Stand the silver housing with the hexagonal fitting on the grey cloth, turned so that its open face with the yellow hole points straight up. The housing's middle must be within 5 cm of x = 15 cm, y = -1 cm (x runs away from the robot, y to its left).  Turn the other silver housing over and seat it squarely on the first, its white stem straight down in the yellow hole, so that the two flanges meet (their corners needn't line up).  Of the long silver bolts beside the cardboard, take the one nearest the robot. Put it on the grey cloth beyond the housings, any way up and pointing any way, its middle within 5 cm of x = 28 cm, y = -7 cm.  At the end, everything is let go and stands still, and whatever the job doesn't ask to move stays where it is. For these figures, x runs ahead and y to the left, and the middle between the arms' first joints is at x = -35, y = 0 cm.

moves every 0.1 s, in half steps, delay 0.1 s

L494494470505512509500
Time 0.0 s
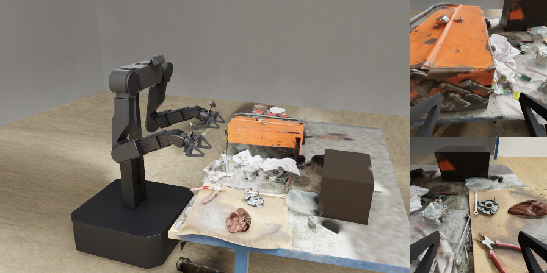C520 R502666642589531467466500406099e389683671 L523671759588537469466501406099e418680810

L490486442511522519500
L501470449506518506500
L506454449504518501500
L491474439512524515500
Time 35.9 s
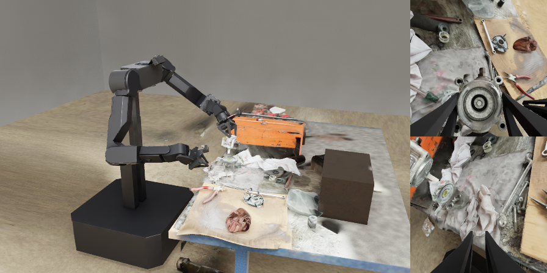C520 R503690655573555541508552415015e390672643 L535666689538568437444462426054e508641791

R495518498504502505500 L498494505529512479490
R494520496502502506500 L502500506530510477490
R494520496502504506500 L504506505525508481490
R494520496502504506500 L504506501518506485490
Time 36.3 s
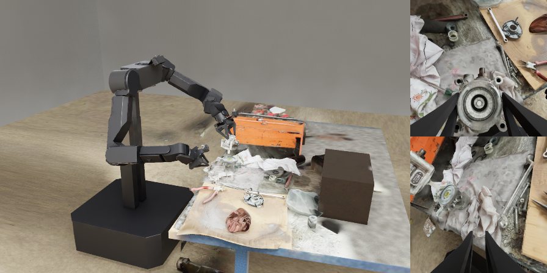C520 R503689655573554541509553415015e390672643 L533668691542576450435487426054e513631788

R494522496502502506500 L511506502513502489490
R495522498502502506500 L513504500511500490490e503492484
R494520496502504506500 L513496495507500491490e501496485
R494522496503504508500 L509492490
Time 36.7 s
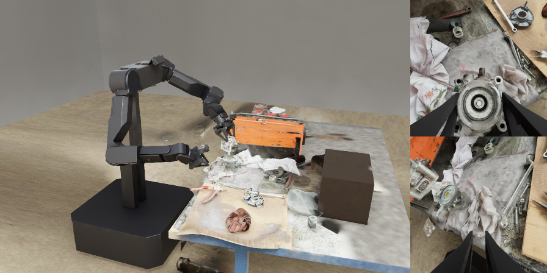C520 R503689655573554541509552415015e390672643 L533671692544578456431498427054e515628786

R495522498502502506500 L510490492
R495520498502502506500 L505488490498500494490
R494520496502502506500 L499488490498502494490
R494520496502504506500 L495490491
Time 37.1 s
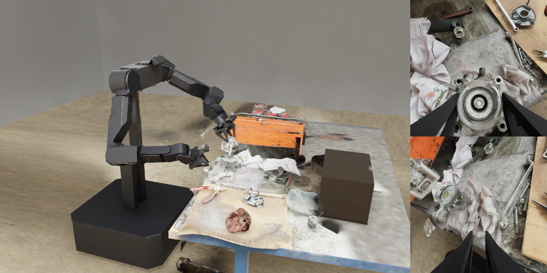C520 R503689655573554541509552415015e390672643 L533672692545578458431500427054e515628785

R494522496502504506500 L497490492
R495522498502502506500 L497488492
R493522498503502508500 L497488492
R494522496503502508500 L497488492
R494520496502504506500 L497488492
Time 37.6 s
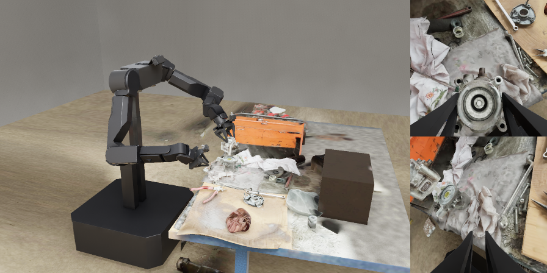C520 R503689655573554541509553415015e390672643 L533672692545579458431501428054e515628785

R494520496502504506500 L497488492
R492522496502502506500 L497488492
R492524496502502506500 L498490494
R492524496503504508500 L501494497
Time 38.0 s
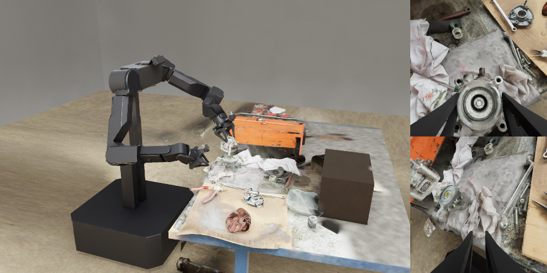C520 R503689655573554541509553415015e391672643 L532671691545578457431501428054e515628784

R492524496501504508500 L502496499
R493522498502502506500 L502496499
R493522498502502506500 L502496499
R492524496501502508500 L502496499
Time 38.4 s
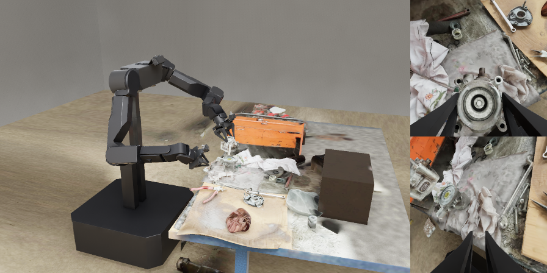C520 R503689655573554541508553415015e391672643 L532671691545578457430501428054e515628784

R492522496502502506500 L502496499
R494522496502504506500 L502496499
R494522496502504506500
R492522496502502506500
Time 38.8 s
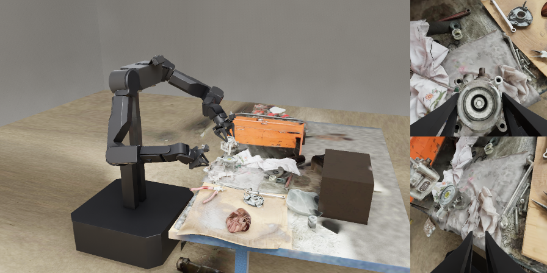C520 R503689655573554541509553415015e391672643 L532671691546578457431501428054e515628784

R495520498502502506500 L502506499
R495518498502502506500 L502514499
R495516498 L500520500
R497516497 L499528503
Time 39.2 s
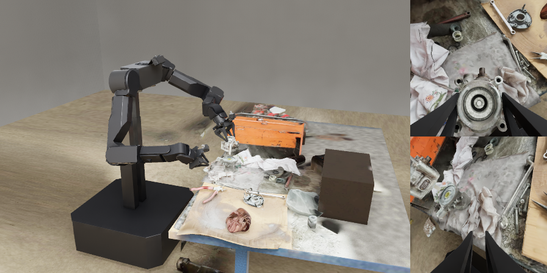C520 R503689655573554541509553415015e391672643 L533671691547577456430501428054e515627784

R494518496 L499534504
R494518496 L500538506
R494520496502502506500 L503534508
R495520498502502506500 L501528508
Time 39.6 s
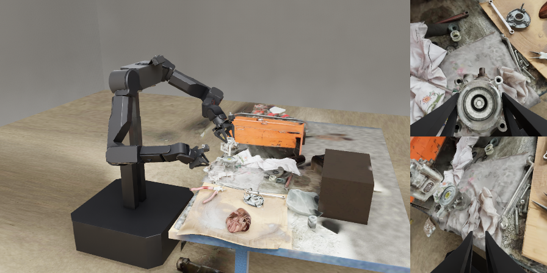C520 R503688655573554541509553415015e391672643 L532672690546576455430500428054e514629784

R494520496502504506500 L500522506
R494518496502504506500 L500520506
R494520496502502506500 L500520506
R493520498 L500520506
R495520498502502506500 L500520506
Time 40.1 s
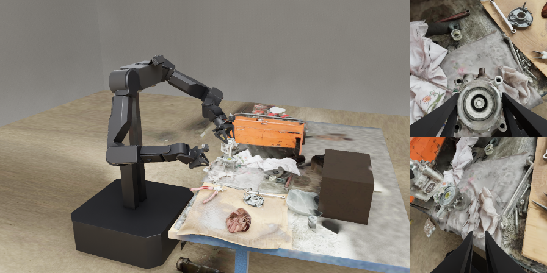C520 R503688655573554541509553415015e391672643 L533673690547576455430501428054e514629784

R494520496502504506500 L500520506
R494520496502504506500 L499518504
R493520498502502506500 L501510504
R493520498502502506500
